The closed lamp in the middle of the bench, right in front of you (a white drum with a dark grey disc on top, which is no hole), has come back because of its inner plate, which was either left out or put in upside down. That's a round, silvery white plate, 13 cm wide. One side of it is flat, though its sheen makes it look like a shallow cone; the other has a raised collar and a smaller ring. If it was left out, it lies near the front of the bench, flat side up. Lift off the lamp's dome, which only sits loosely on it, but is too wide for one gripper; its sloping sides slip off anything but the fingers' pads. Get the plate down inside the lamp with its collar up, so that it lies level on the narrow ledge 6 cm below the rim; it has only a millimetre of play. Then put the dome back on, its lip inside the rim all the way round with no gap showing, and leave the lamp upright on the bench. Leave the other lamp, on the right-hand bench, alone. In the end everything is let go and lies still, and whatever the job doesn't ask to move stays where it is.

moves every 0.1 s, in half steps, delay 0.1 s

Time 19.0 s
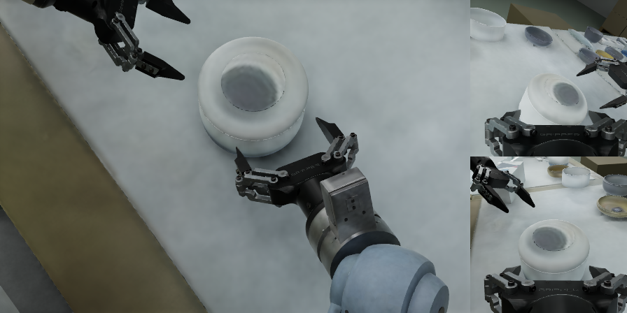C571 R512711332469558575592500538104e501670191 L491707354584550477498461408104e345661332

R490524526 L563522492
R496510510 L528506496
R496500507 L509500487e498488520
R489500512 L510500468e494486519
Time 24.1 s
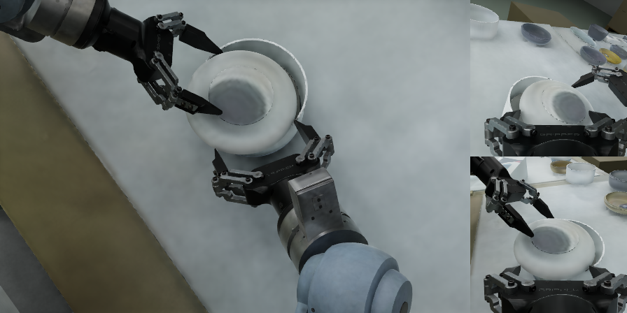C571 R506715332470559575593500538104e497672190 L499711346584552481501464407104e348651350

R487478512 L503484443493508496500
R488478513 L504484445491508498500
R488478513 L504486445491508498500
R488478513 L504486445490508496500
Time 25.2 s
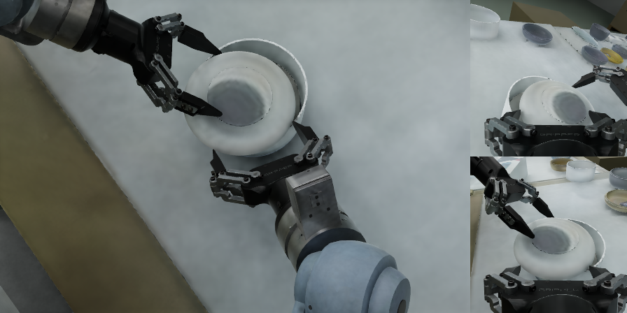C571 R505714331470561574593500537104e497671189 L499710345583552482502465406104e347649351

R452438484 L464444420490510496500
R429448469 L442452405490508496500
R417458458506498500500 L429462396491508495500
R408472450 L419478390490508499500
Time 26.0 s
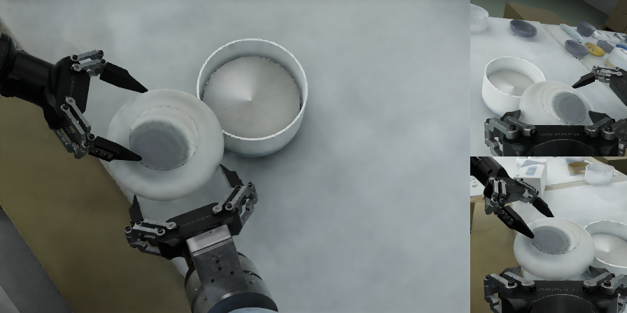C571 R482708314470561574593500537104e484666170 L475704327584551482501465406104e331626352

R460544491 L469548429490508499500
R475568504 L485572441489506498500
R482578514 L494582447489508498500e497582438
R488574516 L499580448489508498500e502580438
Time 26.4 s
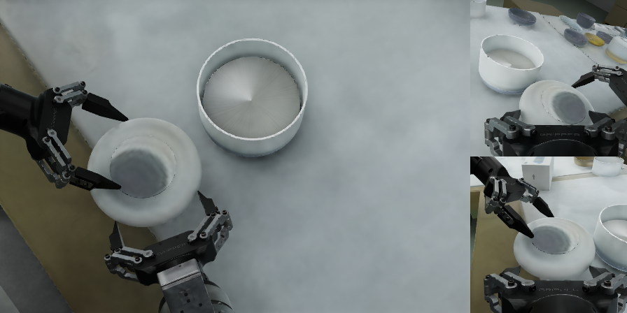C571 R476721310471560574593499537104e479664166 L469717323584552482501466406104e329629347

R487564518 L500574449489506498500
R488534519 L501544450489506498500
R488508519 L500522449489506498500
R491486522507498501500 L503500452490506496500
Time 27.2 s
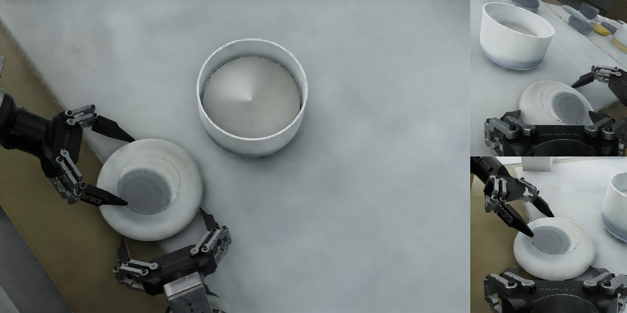C571 R476736309470561574593500538104e477666168 L469732323583551480500463407104e331642339

R509502492 L496500523494504497500
R510502495 L497502521
R507504495 L501502517
Re492502500
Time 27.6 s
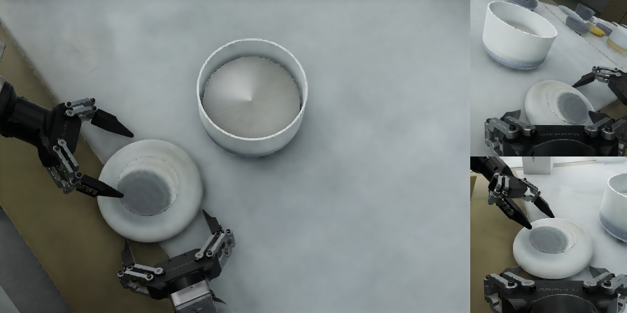C571 R477737308469558575592500538104e477666168 L468733325583550476497461408104e332641341

hold
hold
hold
hold
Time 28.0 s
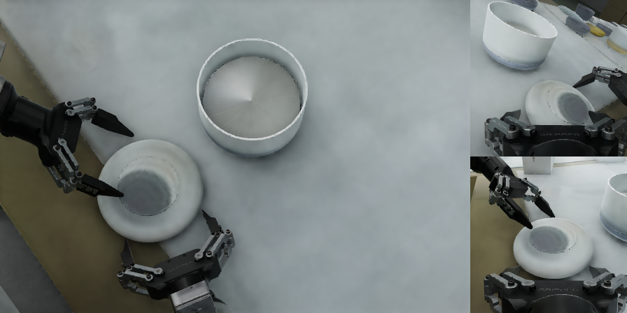C571 R477737308469558575592500538104e476666167 L468732325583550476497460408104e332640342

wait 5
R507476493501504501500 L496476502506510500500
R515452484503506505500 L493452505510518501500
R525412472508524521500 L492414512521532500500
R532388464512540535500 L491390510524542500500
R550396462514548542460 L502388513527548500460
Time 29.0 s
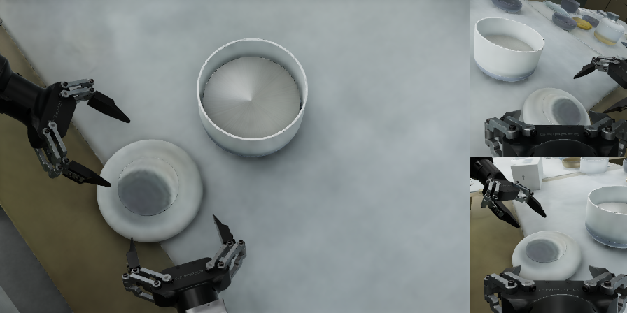C571 R481724304473552581596509527104e472661162 L466721327578553468482469407104e332631350

R571408469515552543460 L513402512527548500460e521442551
R598426475515554543460 L555444517527546497460e539556513
R606434477517552544476 L593482522527544497460
R616440478517554544488e414514525 L620500524524542497469
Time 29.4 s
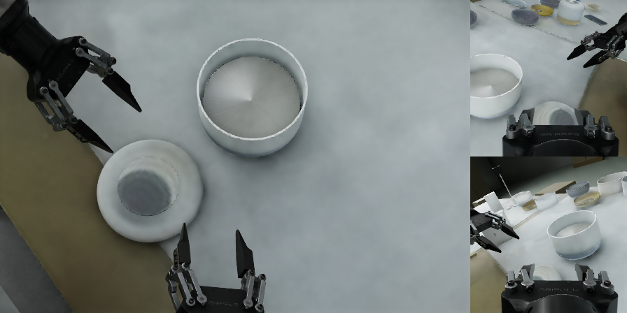C571 R497706299491535593592539494061e456656155 L471707329563562453451485414058e339627359

R614440478515554546500e413520537 L625504528525544499481
R590450484513542536500 L602506524523534499494
R567460488510530525500 L578506521517524499500
R535480494505516512500 L536506508507514501500
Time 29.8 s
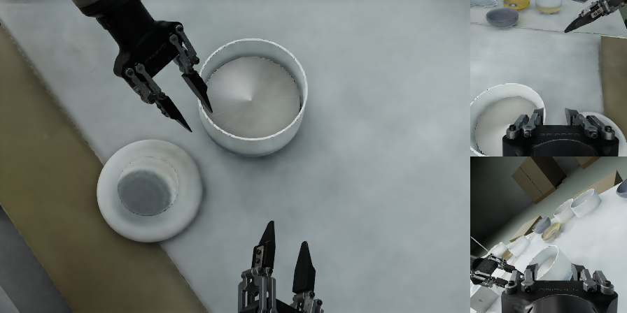C571 R517696295514526596570565472053e443659161 L492708333550569448429499430034e363648364

R511488499e504496496 L513502504
R500496503e511494488 L499504501
R496498502 L499504499
R496498502 L499504499
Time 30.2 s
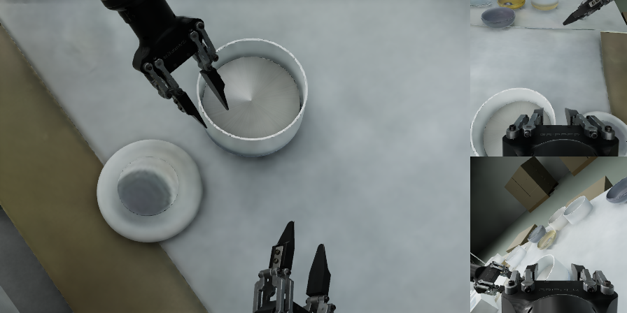C571 R521694294518525595567568470053e441659162 L496709333548570447426500432034e369649366

hold
hold
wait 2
L505526494
L513554488
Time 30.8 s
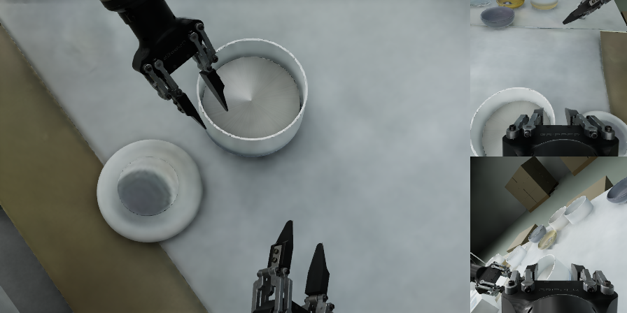C571 R520694294517525595567568470053e441659162 L496710333548570448426500433034e369650365

L508566488
L501562496
L497536503500498500465
L497514500499498501465
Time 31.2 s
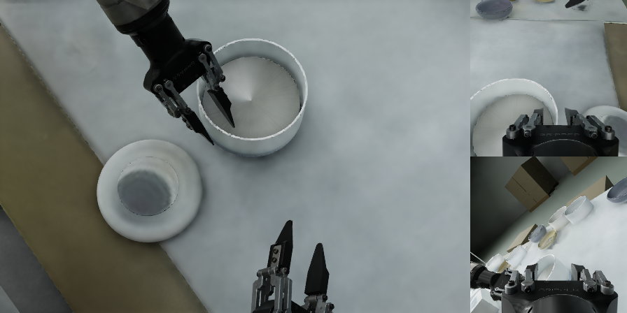C571 R520694294517525595567568470053e441659162 L497720332548570447426500433029e371653363

L499502501500500500476
L499500501500500500494
L499500501500500500494
L500500500500500500494
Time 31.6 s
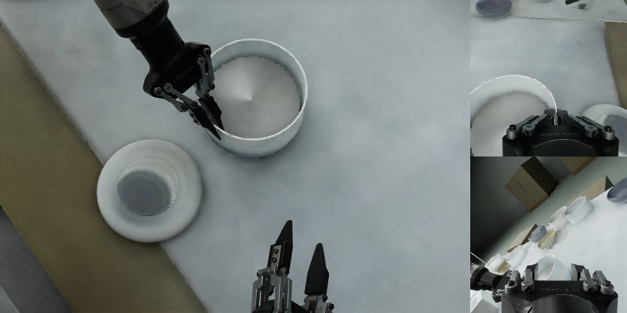C571 R520694294517525595567568470053e441659162 L497721332548570447426500433007e371654363

hold
L500502500
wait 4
R502500504503500505500 L499486501
R500500508506502511500 L499472501
R505500515511502518500 L507452498509504492494
R505498521517502523500e528510501 L520436496517508481493
R508498524518504524500e535510499 L528440493529514467494
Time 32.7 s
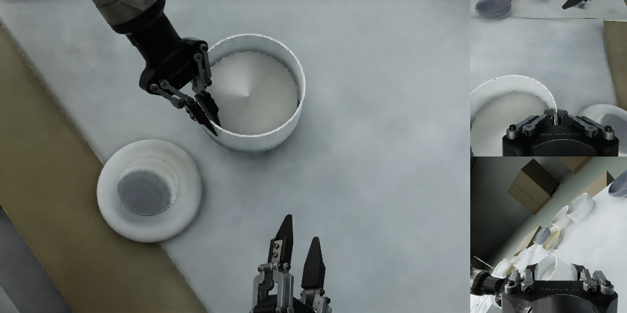C571 R520693297516521597559576474053e442661164 L497717332549571450425504434007e370652364

R507506522516502525500 L531454490539518460494
R507504522517502526500 L530470484542520459494
R508502524518504524500 L532480483542520462494
R508502524518504524500e530510505 L535488488543518464494
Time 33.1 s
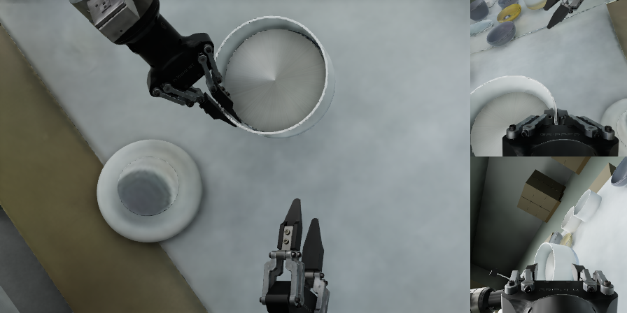C571 R521693301515511598543589484053e446664165 L503710332562569464424541449007e366650364

R508500524517502526500e540506498 L539490489545518465494e493514483
R507506522514502523500 L542494492546518466494e500520482
R506502524516502525500 L548492495545516465494
R506500524517502526500e521514513 L549496499546512466494
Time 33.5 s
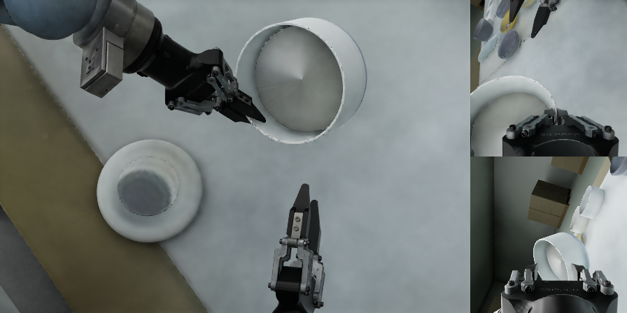C571 R521693306515501599526596495053e450666168 L511710333575563479434572478007e365652361

R508500524518504524500e532510507 L550502501548510468494
R506504527512502519500 L553506504549510469494
R506502532511500515500 L554508508549508469494
R511496539506500508500 L552506514548504468494
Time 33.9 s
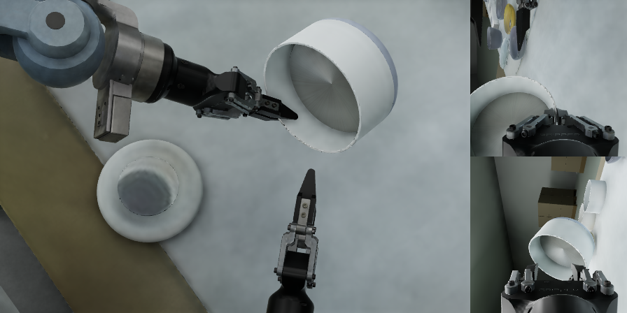C571 R522692311517493598510599505053e454669171 L522711335587549494452587513007e368657358

R511498545e536514516 L548506516546502463494
R511496545e543512512 L538508521543500461494e519540461
R509498541 L529514521540500458494e520544454
R507498525 L520512523531500466494
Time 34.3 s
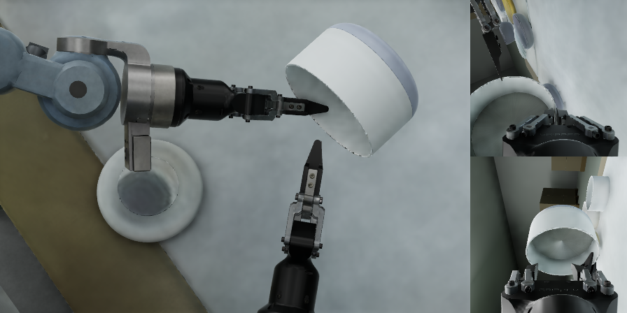C571 R524692319517492598507599507053e459672175 L531711338597523504478587544007e373664353

R506498514 L513512522523498477494
R504500504 L508504512511498488494
R506500503e512498495 L506498500
R504500501e512498495 L504492498
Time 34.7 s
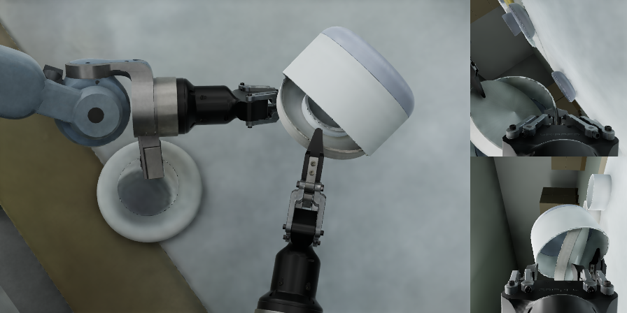C571 R524692321517492598507600507053e460673176 L533713341599509507489583555006e377668348

L504490498
L503490497
R504498501 L503488497
R504500501 L504490498
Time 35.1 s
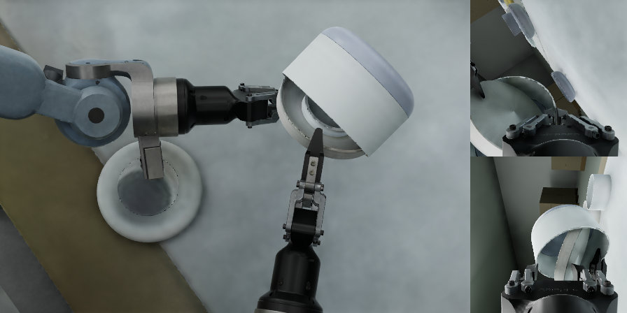C571 R524692322517492598507599507053e461673176 L533713341599508507489583555006e377668348

L503492500
L501494501
L501496501
hold
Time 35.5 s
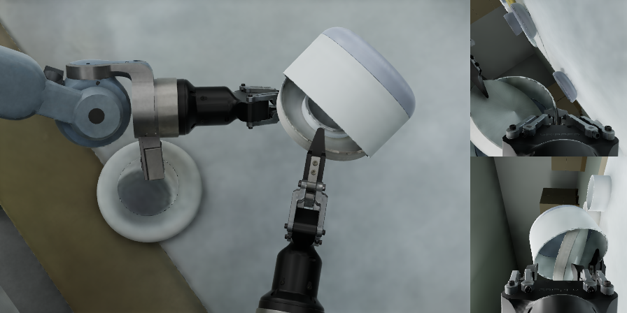C571 R524692322517492598508599507053e461673176 L533713341599508507490583555006e377668348

hold
hold
R506508505480502517482
R512516511461504535482
R511498512460502539487
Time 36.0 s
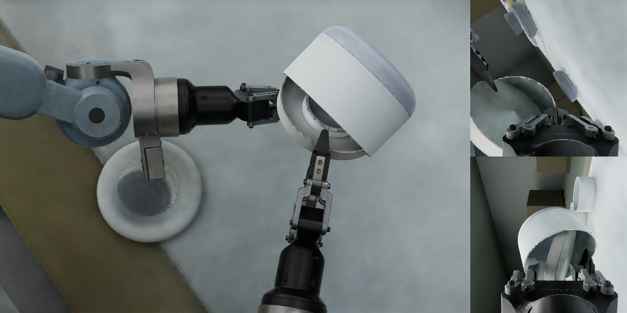C571 R526696322519505598498600495043e461673176 L533712341599508507490583555006e377668348

R509498514458502541500e536512519
R509488511476500521500e536508514
R500478508
R496498499500498500465
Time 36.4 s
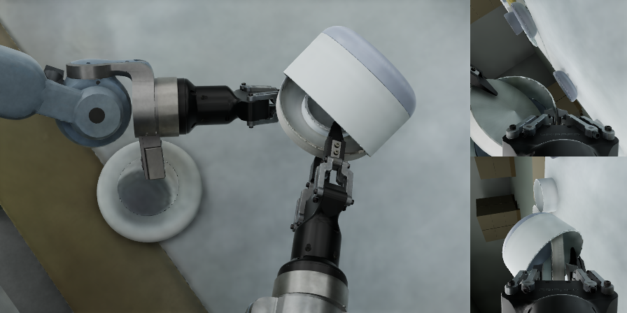C571 R528696324517531594477594473035e465674178 L533712341599508507490583555006e377668348

R497498497500500500465
R497498497500500500477
R499498499500500500484
R499500499500500500484
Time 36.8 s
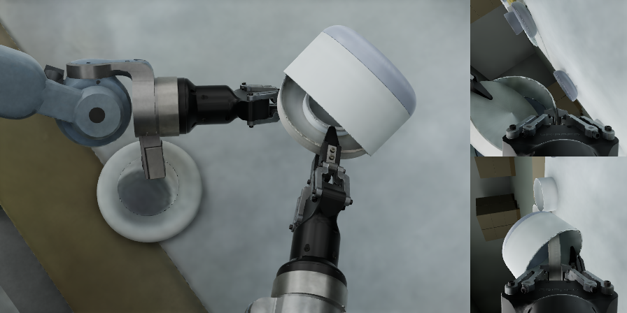C571 R527696324516531594477594473017e465674178 L533712341599507507490583555006e377668348

R499500499500500500484
R494500495501500501490
R491502489503498503490
R482510481509496508490
R480516474512494511490
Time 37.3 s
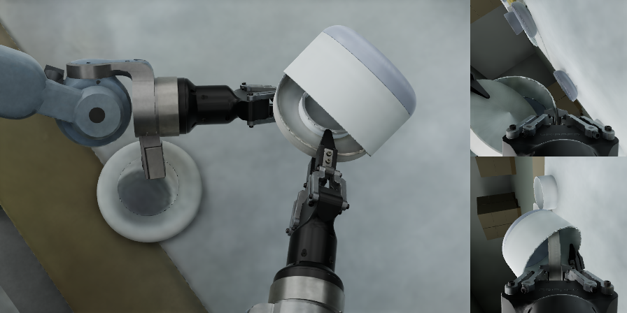C571 R526695323515529595476594475017e464673176 L533712341599507507490583555006e377668348

R471508463511494512490e502470453
R468494455508496509490e504460442
R456482444508496509490
R447474436510494509490 Le494506489
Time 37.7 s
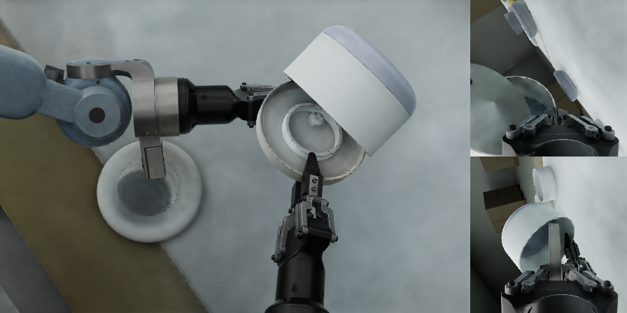C571 R520695315510522597470593482017e463667167 L533712341599507507490583555006e377668348

R457484443504492496490e503440433 L496502499e491504489
R471496455496492483490e525440439 L492502500497500503494
R480504466491490471490 L460502497481500521494
R480508471488490465490 L430500494468500536494
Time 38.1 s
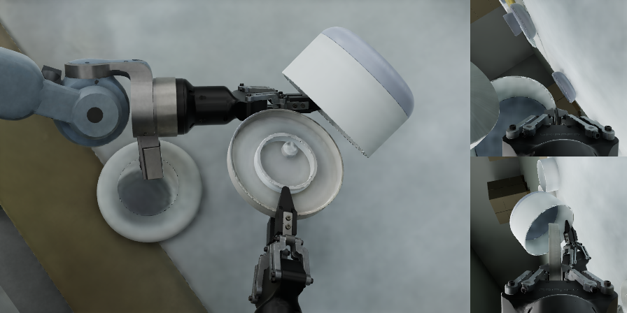C571 R513692305506521598477596481017e464656155 L531714341599512507486584552006e374667348

R487508472488490462490e528456466 L418488483458502538494
R489506474488490462490e533454466 L421482477453502538494
R486510474488490462490 L428482479450500535494
R483508474488490462490 L436480478449500533494e455460514
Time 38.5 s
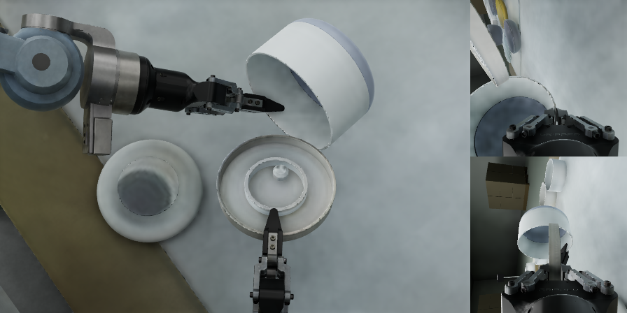C571 R511694299506528596506596472017e468648149 L515716340591542499459588523006e361657355

R486506474488490462490 L445484478449496530494e468470506
R487504475489490464490 L450484484448492528494
R492504482493494478490 L458488484449490530494
R495502490497496489490 L464488489451490531494
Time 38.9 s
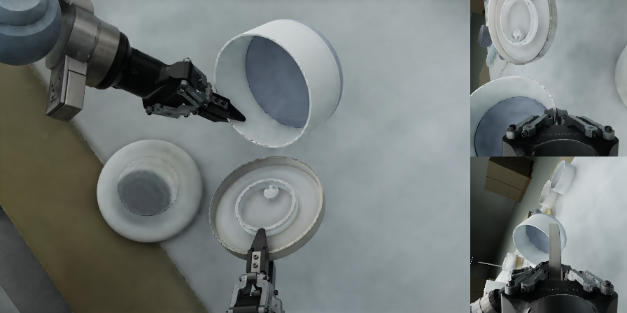C571 R509696294507534594532588465017e469641145 L503715335579559482438578486006e355650357

R498500496498498493490 L474486490451488531494
L480486498452484532494
L489492501455482535494
L496494502455482535494e538532496
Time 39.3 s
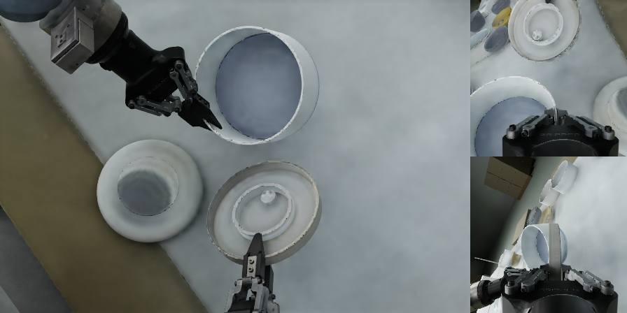C571 R508696293507535593536586465017e469640144 L496715332565568465425548455006e358650359

L507496504455482538494e551538494
L512500508457480539494
L515512511469484529494
L512528511480488520494
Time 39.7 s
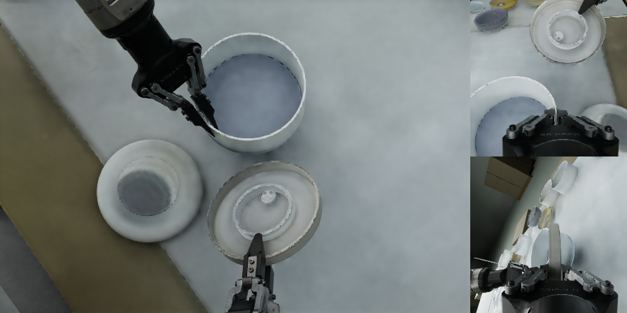C571 R508696293507535593536586465017e469640144 L496715331551571451424509436006e367656359

L504534504491494510494
L501528501
L501516501
L500508500
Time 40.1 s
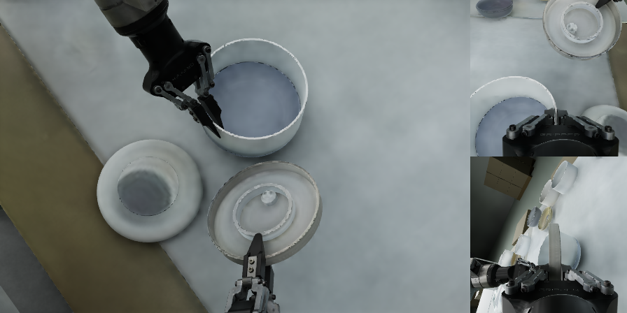C571 R508696293507535593536586465017e469640144 L497720332548571448426500432006e371658358

L497506500500500500528
L497504500500500500528
L497504500500500500523
L497504500500500500507
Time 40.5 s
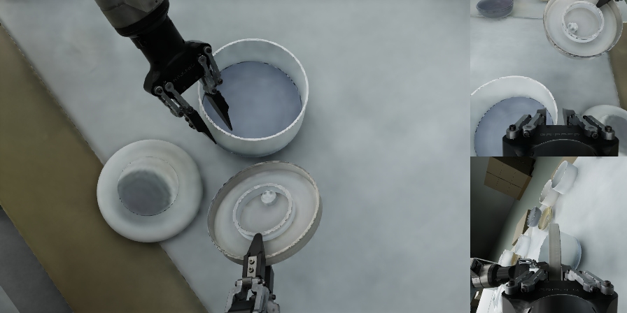C571 R508696293507535593536586465017e469640144 L497720332548570448426500432029e371658358

L497504500
hold
hold
hold
